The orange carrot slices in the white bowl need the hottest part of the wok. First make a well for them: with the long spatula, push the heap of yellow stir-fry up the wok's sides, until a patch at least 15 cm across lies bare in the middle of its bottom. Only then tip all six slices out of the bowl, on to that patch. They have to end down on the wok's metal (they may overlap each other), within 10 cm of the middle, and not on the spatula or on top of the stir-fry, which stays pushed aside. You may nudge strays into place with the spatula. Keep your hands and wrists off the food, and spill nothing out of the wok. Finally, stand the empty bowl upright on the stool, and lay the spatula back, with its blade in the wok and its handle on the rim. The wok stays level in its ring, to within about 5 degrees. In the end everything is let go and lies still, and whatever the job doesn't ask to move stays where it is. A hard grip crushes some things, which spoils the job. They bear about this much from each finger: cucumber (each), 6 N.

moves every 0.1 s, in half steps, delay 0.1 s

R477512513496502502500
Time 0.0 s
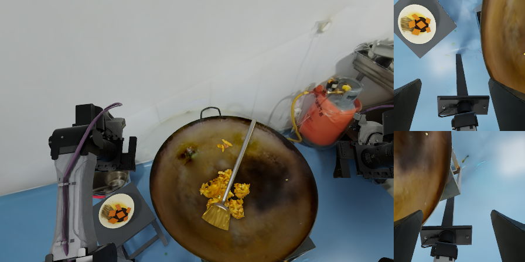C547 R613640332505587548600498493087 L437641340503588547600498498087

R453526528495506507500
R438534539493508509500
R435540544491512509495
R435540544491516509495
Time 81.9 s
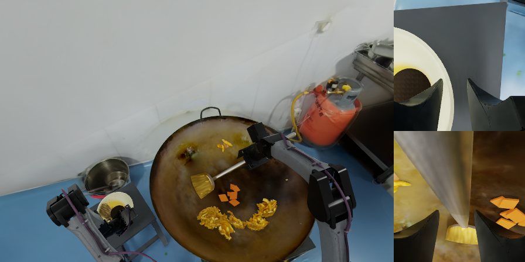C547 R547701383490593536536537415045 L410766341542565563563529428031

R512516499501492488500 L474496503497496510500
R517490488501492488500 L480474498497496510500
R520464478501492488500 L489448495499498510500
R523436471503492488500 L497430494501498508500
R530398484514492484500 L509424491
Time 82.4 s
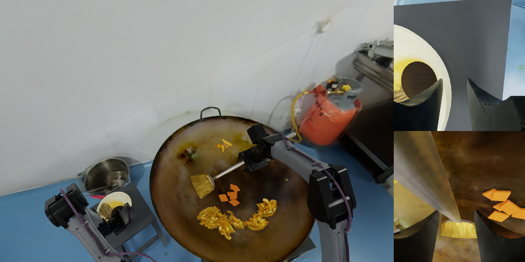C547 R546703378487595527533530411046 L408761340538569562563529428031

R539356485522488481500 L512420497
R534360512534486482500 L504442504506502501500
R534330528546486482500 L501438510508502503500
R532354534546486482500 L499456512508502503500
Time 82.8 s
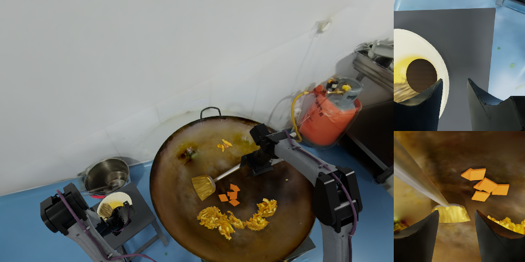C547 R548695369486598517534521408046 L411752337538570560564527428031

R533376540546488480500 L496450515509502505500
R531400545544488481500 L494454517508502503500
R531414543540488479500 L496452515508504503500
R533416542540488479500 L494456515509504505500
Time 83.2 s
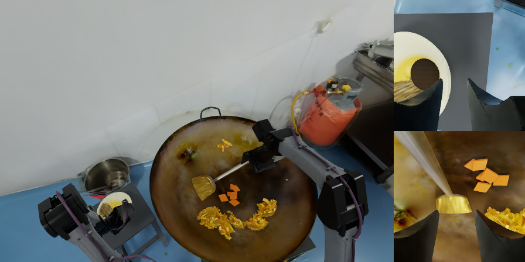C547 R548690368486597519533523408046 L411746337538570560565526429031

R531416543540488479500 L494462515509504505500
R532426536538488477500 L494466515509504505500
R534448530529490476500 L496468515508504503500
R533476520520492478500 L496468515509504505500
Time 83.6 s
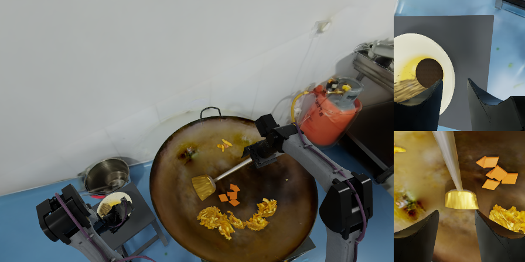C547 R548679372486594531536534413046 L411743337538570560565526429031

R528502513510496479500 L494466515511504505500
R521512508504498483500 L494472515511504505500
R515510506503500488500 L496478515509504505500
R508510503501500494500 L497484512508504503500
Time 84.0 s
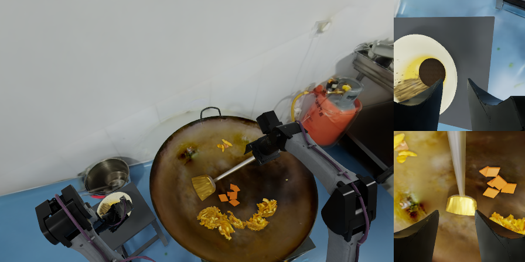C547 R552679373492593535541535416046 L411740337538570561565527429031

R502508502 L497484512508502503500
R500508500 L497484512508504503500
R500508496 L496484515508504503500
R498508496 L494484515508504503500
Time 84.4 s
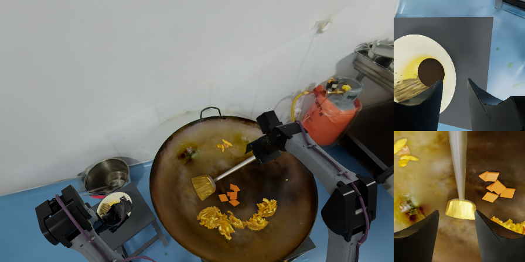C547 R552679374493593536541535416046 L411740337538570561565527429031

R500508496 L497488512506502501500
R500508496 L497490510506502501500
R500508496 L499494508
R500508496 L497496506
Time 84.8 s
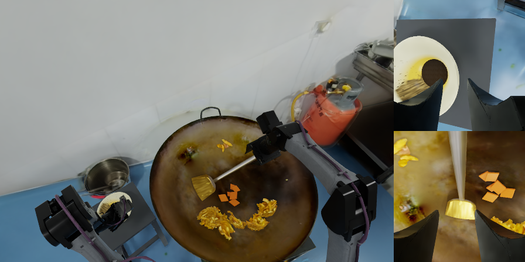C547 R552679374493593536541535416046 L411739338538569562564529429031

R500508496 L496498504
R500506496 L496498504
R500504498 L496498504
L496498502
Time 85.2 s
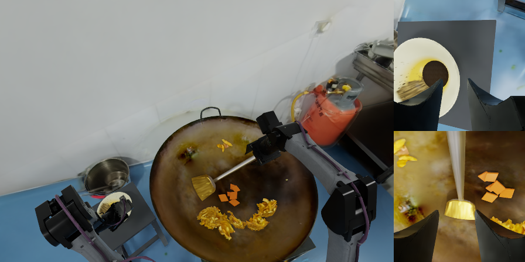C547 R552679374493593536541535416046 L411739338538568562564529429031

hold
L496500502
hold
hold
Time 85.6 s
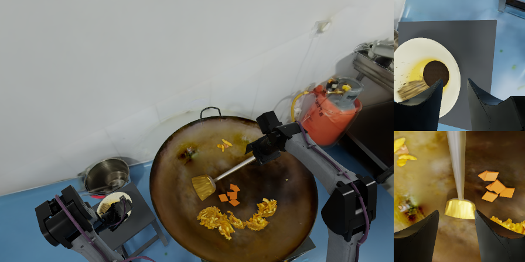C547 R552679374493593535541535416046 L411739338538568563564530429031

hold
hold
hold
hold
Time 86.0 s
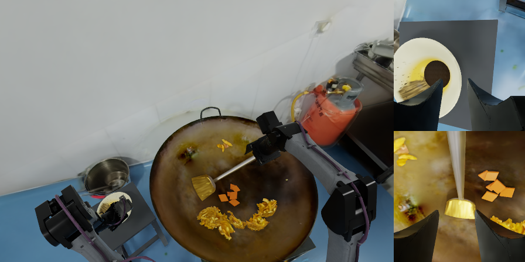C547 R552679374493593535541535416046 L411738338538568563564530429031

hold
hold
hold
hold
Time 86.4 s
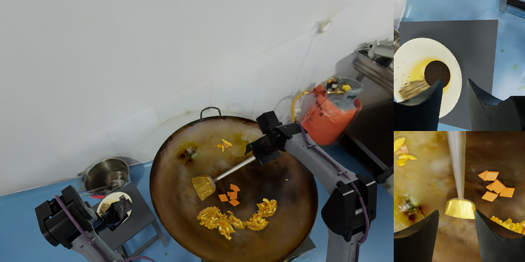C547 R552679374493593535541535416046 L411738338538568563564530429031

hold
hold
hold
hold
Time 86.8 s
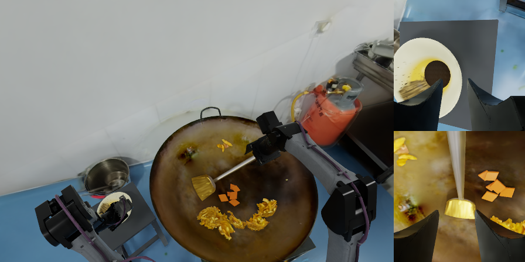C547 R552679374493593535541535416046 L411738338538568563564530429031

done
